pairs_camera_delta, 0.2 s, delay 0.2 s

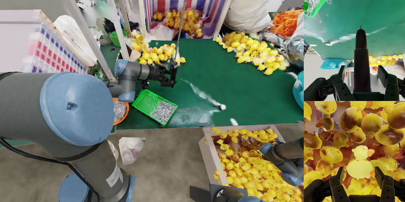R 854 404 979, 3 25 97, 99 -16 1, 62. L 120 -132 751, 87 7 49, -22 -83 51, 66. Camera 760, -7 -50 -86

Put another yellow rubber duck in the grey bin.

R: position x=-3 y=-24 z=-40 rotation rx=+0.1 ry=+0.2 rz=+0.3 grip=-1 | L: position x=-15 y=-2 z=-9 grip=+4
